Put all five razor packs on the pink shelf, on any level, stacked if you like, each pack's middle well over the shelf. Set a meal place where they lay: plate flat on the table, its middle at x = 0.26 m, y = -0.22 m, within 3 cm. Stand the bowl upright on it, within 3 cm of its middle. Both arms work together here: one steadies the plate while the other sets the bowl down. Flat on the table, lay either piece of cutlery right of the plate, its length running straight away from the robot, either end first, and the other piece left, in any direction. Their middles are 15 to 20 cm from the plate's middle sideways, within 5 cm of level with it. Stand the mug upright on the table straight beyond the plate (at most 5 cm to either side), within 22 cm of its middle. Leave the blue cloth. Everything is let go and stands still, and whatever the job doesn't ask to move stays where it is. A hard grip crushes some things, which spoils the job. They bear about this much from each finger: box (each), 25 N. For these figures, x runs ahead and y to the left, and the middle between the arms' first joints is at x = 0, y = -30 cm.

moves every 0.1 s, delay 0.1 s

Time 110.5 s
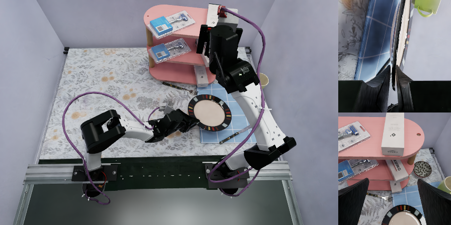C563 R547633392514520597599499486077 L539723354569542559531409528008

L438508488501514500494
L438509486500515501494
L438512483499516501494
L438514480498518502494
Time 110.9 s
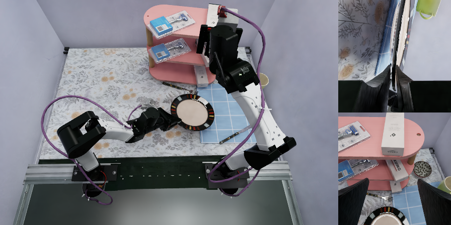C563 R547633392514520597599499486077 L517723355571542556532409527008

L438518476496519502494
L438522472494520503494
R508508500498504503500 L438524466492521503494
R517516500497508506500 L438528460489523503494
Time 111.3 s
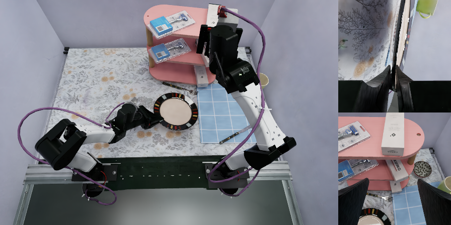C563 R547633392514520597599499486077 L496722356575540553532408524008

R528530500494514511500 L439528456486524501494
R539545500491518514500 L441527452484524499494
R548560502489523517500 L449521451483524495494
R553569504487525519500 L458514449482524491494
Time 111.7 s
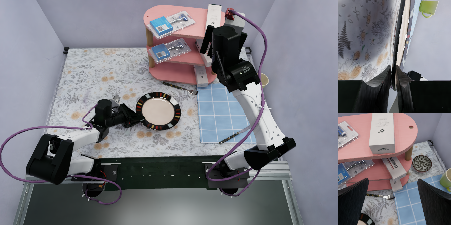C563 R554640394522525594597508475077 L474723357576541551535409521008

R553575509486526520495 L471509449481523487494
R552578513486525521495 L480501453481521484494
R547581520487524520490 L492499458484519482494
R544585524487523520490 L499501461484517481494
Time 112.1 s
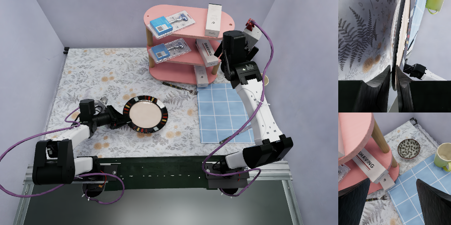C563 R572658398541540582583521449072 L459725355577543546537410522008

R541584527488522519490 L507511458483516482494
R540579529490521519490 L511516456482515482494
R540574531492521518490 L513519457481513482494
R539571533492520518490 L513521458481512483494
